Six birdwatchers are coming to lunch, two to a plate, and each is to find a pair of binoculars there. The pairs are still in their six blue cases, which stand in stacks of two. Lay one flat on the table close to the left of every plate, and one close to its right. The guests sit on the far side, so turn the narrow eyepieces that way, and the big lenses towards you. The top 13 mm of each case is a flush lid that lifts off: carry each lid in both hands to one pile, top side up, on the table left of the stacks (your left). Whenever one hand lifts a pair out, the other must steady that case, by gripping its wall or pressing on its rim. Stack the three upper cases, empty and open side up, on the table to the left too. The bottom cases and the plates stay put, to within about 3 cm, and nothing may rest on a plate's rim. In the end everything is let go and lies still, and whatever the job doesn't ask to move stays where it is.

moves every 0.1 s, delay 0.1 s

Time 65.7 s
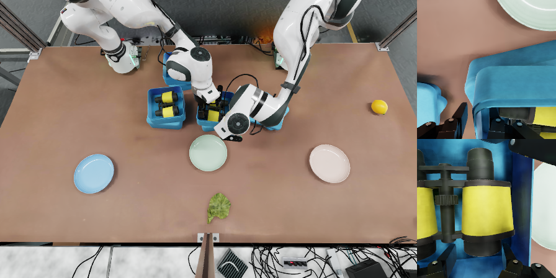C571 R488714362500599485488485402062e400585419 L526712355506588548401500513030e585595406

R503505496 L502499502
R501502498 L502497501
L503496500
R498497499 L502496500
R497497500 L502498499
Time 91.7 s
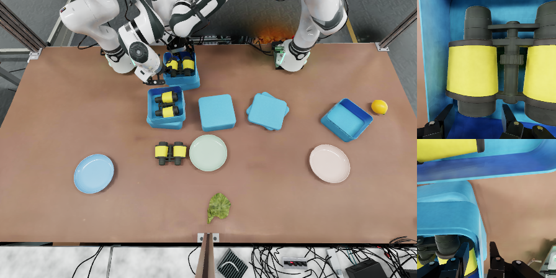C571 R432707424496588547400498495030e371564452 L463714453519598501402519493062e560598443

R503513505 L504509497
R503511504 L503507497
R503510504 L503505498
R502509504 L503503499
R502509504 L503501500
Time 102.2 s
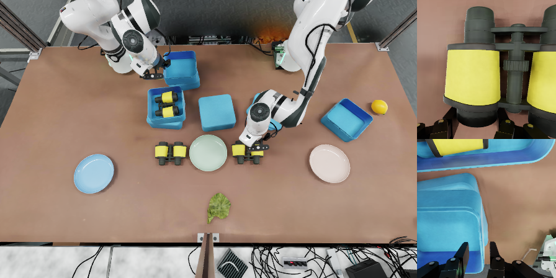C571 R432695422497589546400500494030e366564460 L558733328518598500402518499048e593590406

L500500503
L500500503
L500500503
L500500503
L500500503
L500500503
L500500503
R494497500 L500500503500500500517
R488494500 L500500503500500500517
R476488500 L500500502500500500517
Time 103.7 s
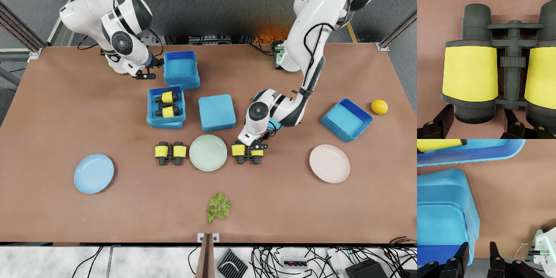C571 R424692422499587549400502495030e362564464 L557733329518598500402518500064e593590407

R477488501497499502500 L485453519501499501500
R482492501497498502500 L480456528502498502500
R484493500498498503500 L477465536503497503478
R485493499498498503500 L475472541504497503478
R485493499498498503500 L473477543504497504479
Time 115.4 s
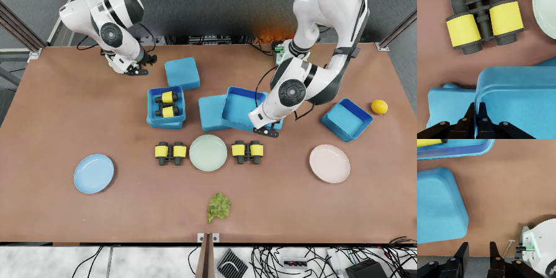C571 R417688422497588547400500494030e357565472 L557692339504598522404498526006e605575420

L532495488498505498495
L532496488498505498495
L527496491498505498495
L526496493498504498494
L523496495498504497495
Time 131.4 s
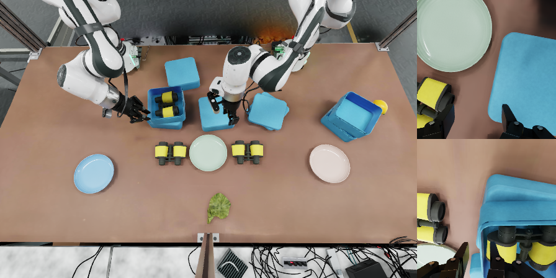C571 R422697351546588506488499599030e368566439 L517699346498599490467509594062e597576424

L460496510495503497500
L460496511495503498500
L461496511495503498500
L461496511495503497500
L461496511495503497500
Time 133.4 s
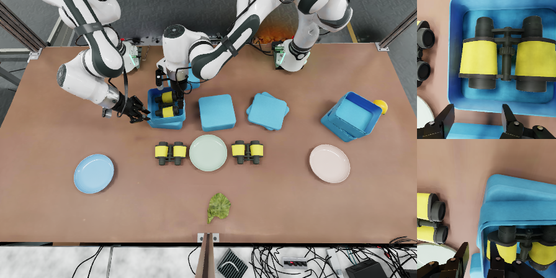C571 R422697351546588506487500599030e368566439 L459699369489598486485512598062e572595420

L492493499495500498500
L492493499495500498500
L492493499495500497500
L493493499494500497500
L495494498494500497500
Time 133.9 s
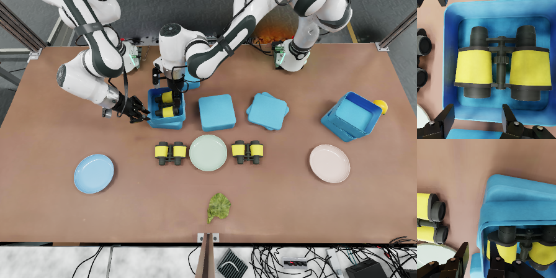C571 R422697351546588506488500599030e368566439 L456699370488598486486512598062e570597420

L497494497494499498500
L500494496495499498500
L502493495495499498500
L502493495495499498500
L502493495495499498500
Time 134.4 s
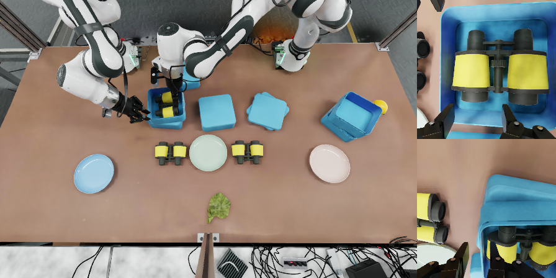C571 R422697351546588506488500599030e368566439 L454699371488598486487513598062e569598420

L502494497495499498500
L501495499497499498500
L501496501
L501498500
L502499499
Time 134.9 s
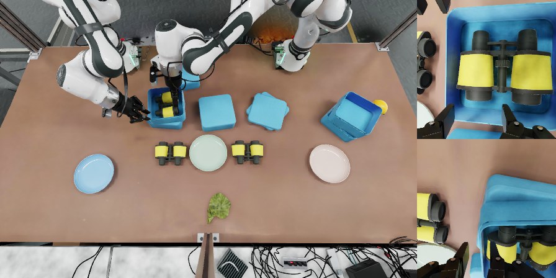C571 R422697351546588506488500599030e368566439 L454698370490598482486517598062e569598421

L502500498
L502500499
L502500498
L502500498
L502500499
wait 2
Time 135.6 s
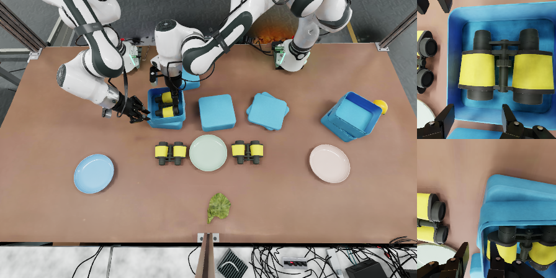C571 R422697351546588506488500599030e368566439 L455697369491598481486517597062e569598421

hold
R504504500 L502504500
R507507500 L504509499
R512513500 L506519497
R517520500 L508528495
R519526500 L504533494
R519530500 L501534494
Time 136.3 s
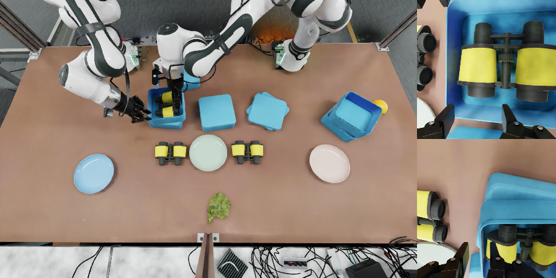C571 R424698351546589506486500599030e369566439 L457701368492598481486517597062e569598421

R515526499 L497526496
R513525498 L495522497
R513521496501502498500 L494519497
R514519496500502498500 L494517496
R513517495500502498500 L493514496
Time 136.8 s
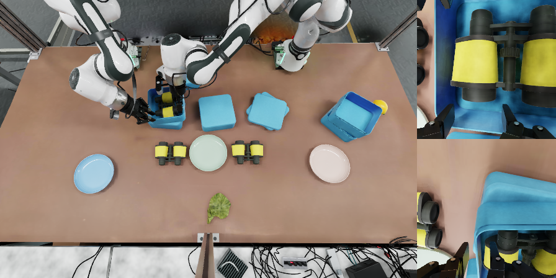C571 R427704352545589506486500599030e371568435 L458710367492598482486517598062e568601419

R513516495500502498500 L492513496
R513517495501502498500 L491512496
R513518495 L490512495
R513517495 L489511495
R513516495 L488511495
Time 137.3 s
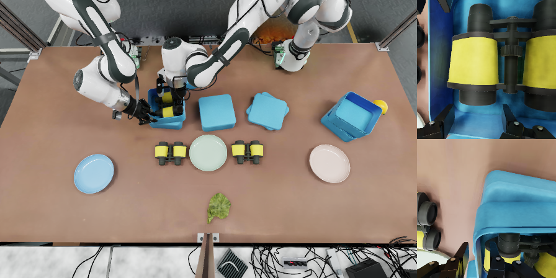C571 R428707352545589506487500599030e372568433 L458713367492598482486517598062e567603418

R512515495 L488510495
R511512495 L489509496
R510511495 L489507497
R509510495 L490505497
R509510495 L491504498
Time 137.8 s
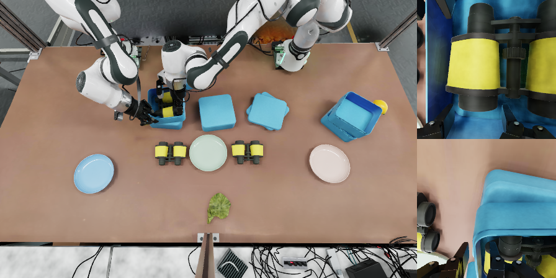C571 R429708352545589506487500599030e373569431 L457715366492598482486517598062e566604418

R509510495 L491504498
R508510496 L491504498
R505508497 L492504499
R503504498 L494504499
L496503500
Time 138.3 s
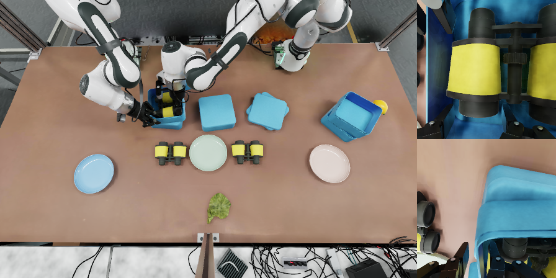C571 R431711351546588506488499599030e374570429 L456715366491598482486517598062e566605418

R499497500
R499496501
R498496501 L501498500
R498497502 L502498500
R498497502 L502499500
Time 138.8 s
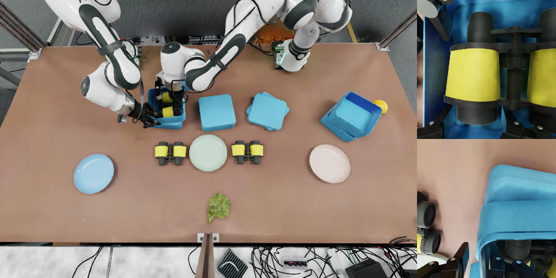C571 R432711351546588506488499599030e375571428 L455716366490598482486517598062e565607417

R498497502 L502499500
R498497502 L502499500
R498497502 L502499500
R498497502 L502499500
R499497502 L502499500
R499497502 L502499501
R499498503 L502499501
R499499503 L502499501
R499500504 L502499501
R499500503 L502499501
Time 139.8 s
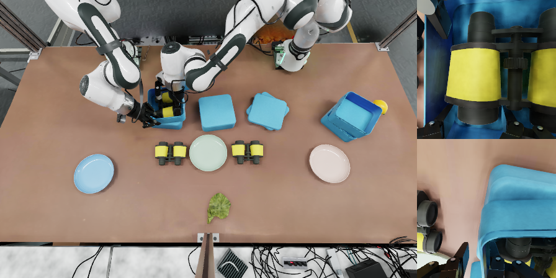C571 R432711350546588505488500599030e374570428 L455716366490598482486517598062e565607417

R500500502 L502499501
R500500501500500500470 L502499501500501500460
R501500501500500500470 L502499501500501500460
R501500500500500500471 L502499501500501500460
R500500500500500500487 L501500501500500500460
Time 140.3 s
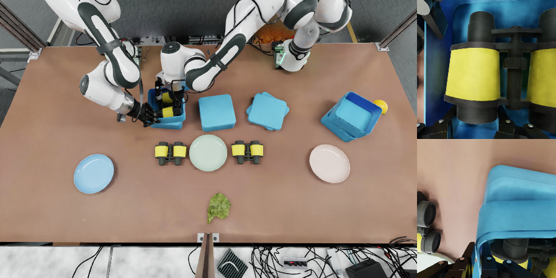C571 R431711351546588506488500599009e374570429 L455716366490598481486517598048e565606417

R500501499500500500494 L501498500500500500460
R500501499500500500494 L501497500500500500460
R500501499500500500494 L505483500
L508469501
L511456501
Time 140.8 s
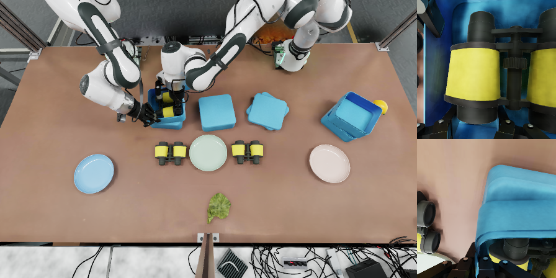C571 R431711351546588506488500599006e374570429 L455715366490598481486517597048e566605418

L514446501
L512454503
L516457504
L518460505504498501490
L527467501504495501490
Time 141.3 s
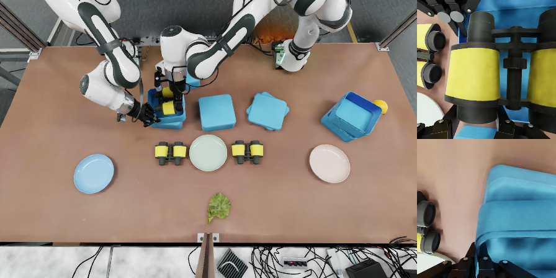C571 R431711351546588506488500599006e374570429 L460699364491597477485521597048e571596421

L535471498505492501490
L538476496505490501490
R500501499500500500524 L542484495505488502490
R501501499500500500524 L544491495505487502490
R501501500500500500524 L542496495504487502490
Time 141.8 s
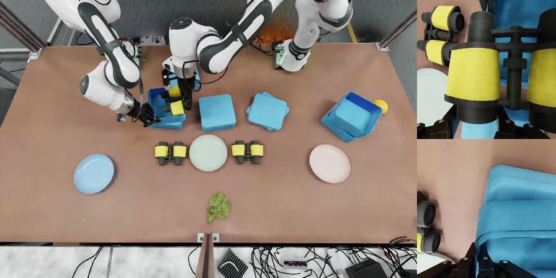C571 R431711351546588506488500599011e374570429 L473691360494597477476521595048e579587422

R500499500500500500513 L541500494504487503490
R500496500 L540501492503487504490
R500494500 L539502492503487504490
R497479500 L539501491503487504490
R494465499 L538500491503487504490
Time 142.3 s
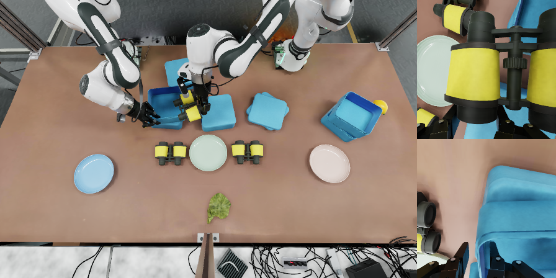C571 R431710351546588505488500599030e374570430 L491694355499597477462521590048e587581424

R492455500 L534499492503487504490
R491456502 L534499492502487504490
R491463504 L535500491502487504490
R491473506 L535500491502487505490
R491485508502500503500 L536500490502487505490
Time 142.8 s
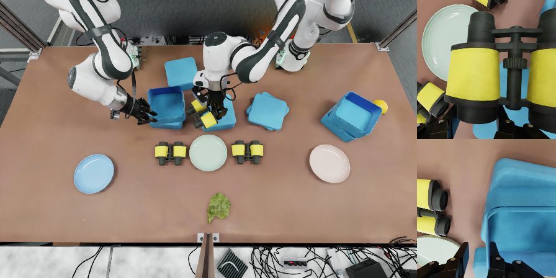C571 R431698349549587504488502599030e371567436 L507696349502597477449521583048e593577425

R492493508502500503500 L537500489502487505490
R492497508503501503500 L536499489502487504490
R493499507503501503500 L535499488501487504490
R493498507503501503500 L534499488501486504490
R493498506502501503500 L534499488501486504490
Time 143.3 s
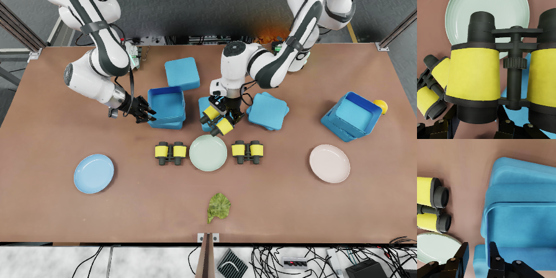C571 R430696349548587504488502599030e370566439 L525699344506597478437521574048e598574426

R494497505 L534499487501487504490
R497497504 L534499487501487505490
R499497503 L534499486501487505490
R501499502 L534499486501487505490
R502500501 L534499486500487504490
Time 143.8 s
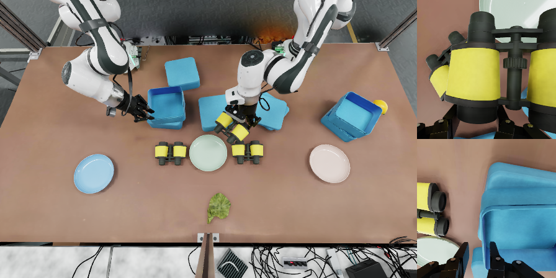C571 R428695351547588505489500599030e369566440 L542702338509597479426520564048e602573426

L533499486500486504490
L533499485500486504490
R500501498 L533499484500487504490
R500501498 L533499483500487504490
R500501498 L533500483500487504490
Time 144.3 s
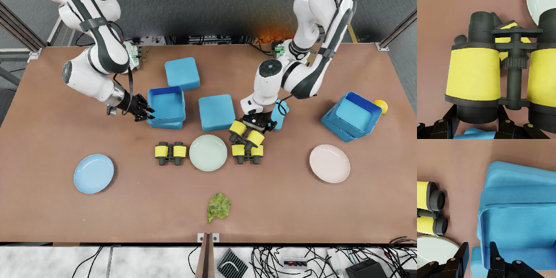C571 R429695351546588505489500599030e369566441 L559705333512597481416521551048e605572425

R500501498 L533500483500487504490
R500501498 L533500483499487505490
R500501498 L532500482499487505490
R500501498 L533501482499486504490
R500501498 L533501481500486504490
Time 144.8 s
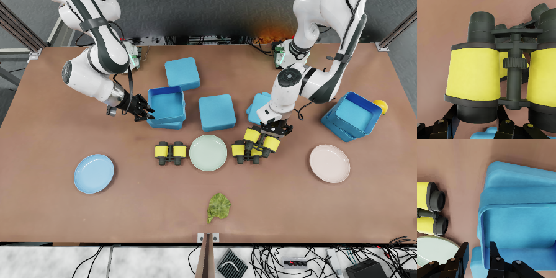C571 R428695351546588505489500599030e369566441 L576707327515597482409520537048e609572424

R500501498 L532502480500486504490
R500501498 L532503479499487504490
R500501498 L531507478499487504490
L530511477499487504490
L527517477500487504490
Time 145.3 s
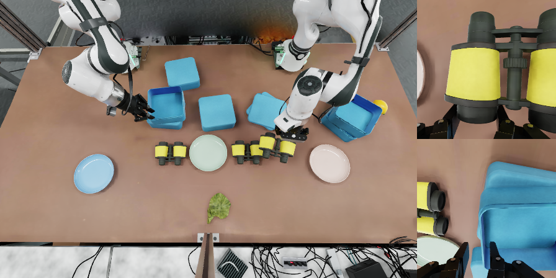C571 R428695351546588505489500599030e369566441 L593708323517597484405520522048e612572422

L525522476500487503490
L522528475499487503490
L520533473499486503490
L517536473499487503490
L513535474499489503490
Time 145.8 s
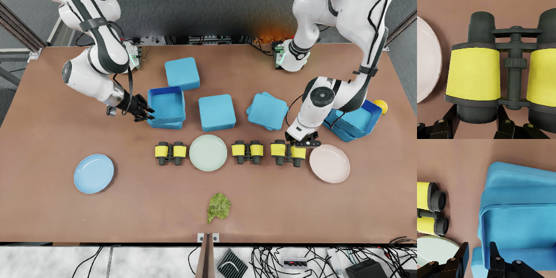C571 R428695351546588505489500599030e369566441 L606716320518597487402519507048e613575416

L508529475499491502490
L501525477499494502490
L497521479499495502490
L494519481498497503490
L494516482498497503490
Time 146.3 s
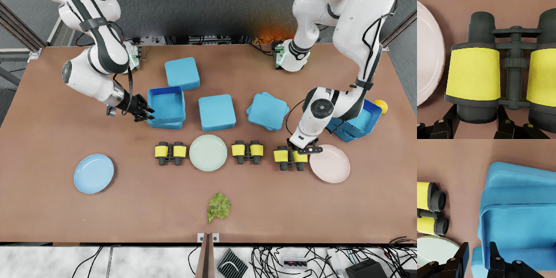C571 R428695351546588505489500599030e369566441 L611726318520597489402520499048e611581409

L494514483498498503490
L494512483499498502490
L494512483499498502490
L494511483499498502490
L494512483499498502490
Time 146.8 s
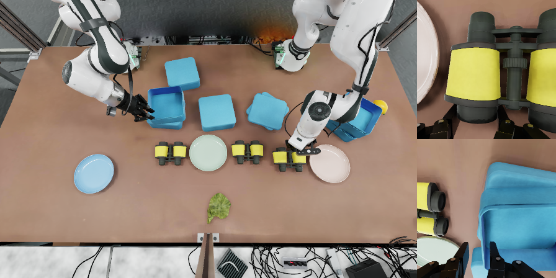C571 R428695351546588505489500599030e369566440 L611730318519598489402519498048e611583406

L493512484498498502490
L493509484498499503490
L494507484498499502490e501509489
L494505485
L494504485
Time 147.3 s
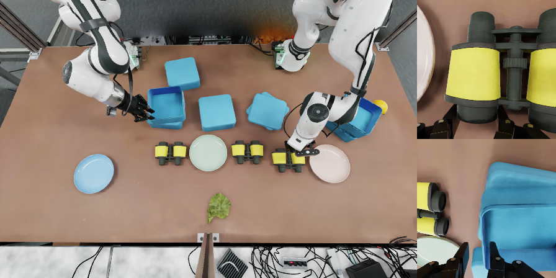C571 R428695351546588505489500599030e369566440 L611733317519598489402519498048e610584405

L494504485
L494504485
L494504487
L496504491
L498503495
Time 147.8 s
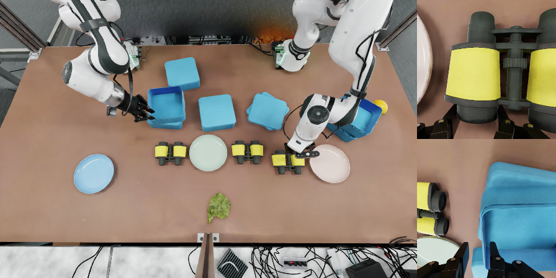C571 R428695351546588505489500599030e369566440 L610733314518598488402518497048e611586403

L499502499
L500501502
L500501503
L500501503
L500501503
L500501503
L500501503
L500501503
L500501503
L500501503
R494497501 L500501503501500500517
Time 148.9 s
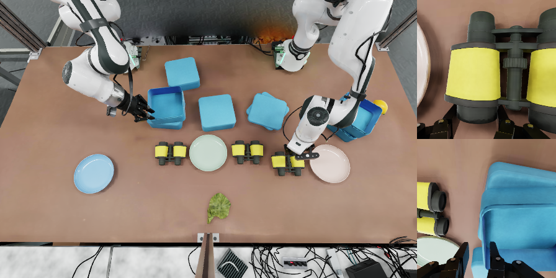C571 R428695351546588505489500599030e369566440 L609733313518598487402518497048e611586402

R487494501 L500501503501500500517
R474487501 L500500503501500500517
R463481501 L500499503501500500511
R458475503 L498486503
R459471505 L497474505
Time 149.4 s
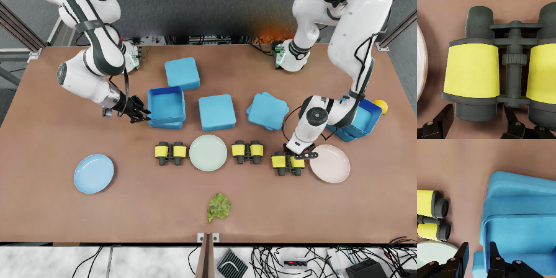C571 R422695349545589506488500599030e368566440 L609734314518598488402518497064e611586403

R472474507 L490464509
R483479510 L484455513499499501500
R493486512 L473458520499499501478
R496491512 L465465526499499502478
R496493512 L461473529499499502479
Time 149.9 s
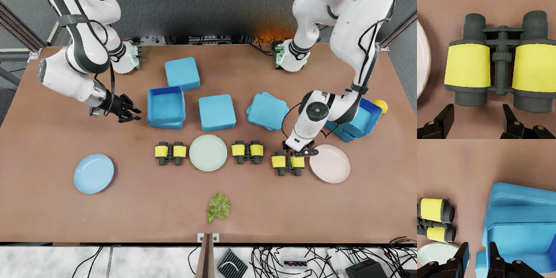C571 R414689348546589505489500599030e365565444 L604726316517598488402517497055e611582407

R496493512 L459479530499499501495
R496493511 L459481529
R496493509 L460481527499499501500
R497495506 L461480526
R498497503 L462479525
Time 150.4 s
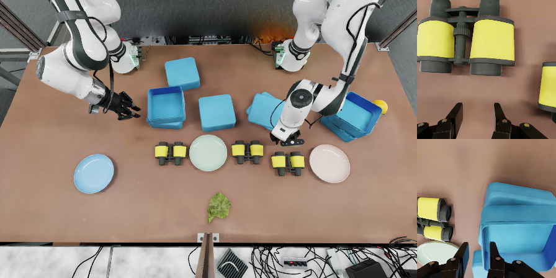C571 R414688350546588505488500599030e365564447 L587722325515598488401515496042e607578414

L462479525499499501500
R501502498 L462479525
R502503497 L461479525498499501500
R502503497 L461479525
R502502497 L461479525498499501500
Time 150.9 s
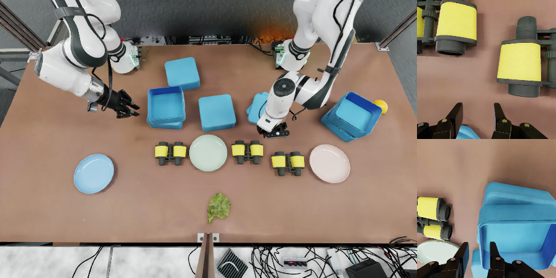C571 R413687351547588505488501599030e364564449 L572719333514598487401513495042e605576419

R502502497 L462479525
R502502497 L462479525498499501500
R502502497 L462479524
R502502497 L462479524498499501500
R502502497 L462479523
